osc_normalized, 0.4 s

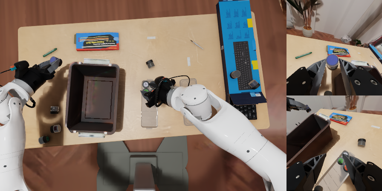R 533 -7 133, 29 60 -75, 65 -69 -30, 49. L 644 367 154, 75 -34 -57, -11 -91 40, 32. Camera 444 18 875, 9 -1 -100, 0 -100 1

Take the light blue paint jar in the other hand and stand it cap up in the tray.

[0.055, 0.319, 0.335, 0.580, 0.009, -0.059, -0.20, -0.151, -0.383, 0.338, -0.523, 0.112, 0.038, 1.00]
